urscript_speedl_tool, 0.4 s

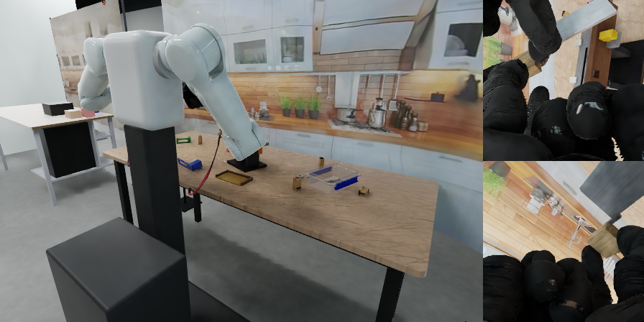R -113 148 1257, 3 86 51, -26 50 -83, 23, tips -9 -130 193, -8 -164 190, 6 -121 123, 17 -127 123, 27 -118 106. L -130 152 1264, 100 -1 -4, 3 86 52, 21, tips -2 120 195, -10 155 199, 3 115 136, 20 117 137, 34 114 113. Camera 485, 0 34 94, 100 0 0

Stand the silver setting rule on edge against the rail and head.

speedl(in_tool([0.000, 0.000, 0.000, 0.00, 0.00, 0.00]), a=5) # right
rq_move(255) # right
set_thumb([0.000, 0.000, 0.000]) # right
set_index([0.000, 0.000, 0.000]) # right
set_middle([0.000, 0.000, 0.000]) # right
set_ring([0.000, 0.000, 0.000]) # right
set_little([0.000, 0.000, 0.000]) # right
speedl(in_tool([0.000, 0.000, 0.024, 0.00, 0.00, 0.00]), a=5) # left
rq_move(192) # left
set_thumb([0.000, 0.000, 0.000]) # left
set_index([0.000, 0.000, 0.000]) # left
set_middle([0.000, 0.000, 0.000]) # left
set_ring([0.000, 0.000, 0.000]) # left
set_little([0.000, 0.000, 0.000]) # left
